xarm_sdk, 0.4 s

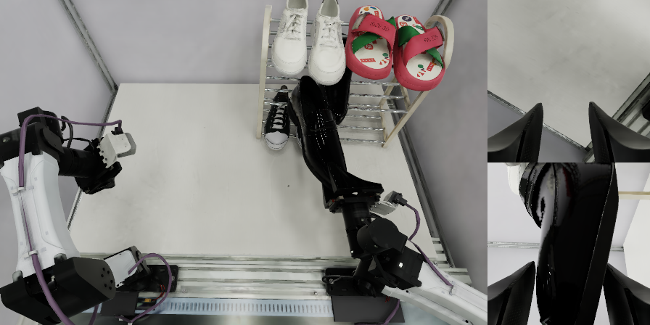R 211 -187 261, 100 7 5, 5 2 -100, 54. L 203 360 239, 37 -33 -87, -84 -52 -16, 35. Camera -119 15 861, 51 1 -86, 2 -100 -1
right.set_servo_cartesian([210.9, -186.7, 261.2, -86.9, 0.9, -85.8])
right.set_gripper_position(530)
left.set_servo_cartesian([203.0, 359.8, 239.3, -169.3, -28.0, -63.2])
left.set_gripper_position(344)

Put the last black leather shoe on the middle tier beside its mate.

right.set_servo_cartesian([224.6, -175.3, 268.1, -88.7, -2.1, -83.8])
right.set_gripper_position(141)
left.set_servo_cartesian([203.0, 360.0, 239.3, -169.3, -27.9, -63.2])
left.set_gripper_position(339)
